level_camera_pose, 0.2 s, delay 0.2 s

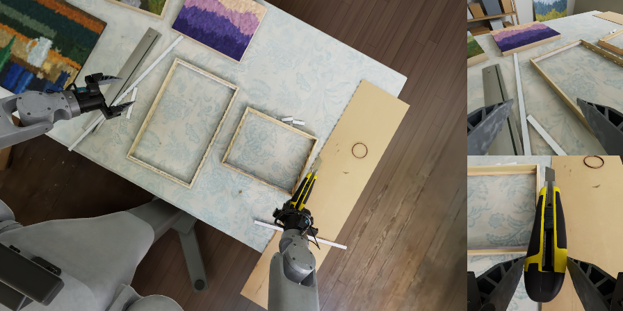R 210 901 -117, 25 83 50, 89 1 -45, 47. L -343 865 249, 69 59 41, 51 0 -86, 83. Camera 960, 0 100 5, 100 0 0
R552725221525583550589501455047 L414716312569559541551500414083

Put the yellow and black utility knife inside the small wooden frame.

R551723227515582555596501473002 L429716307571560537547500412083
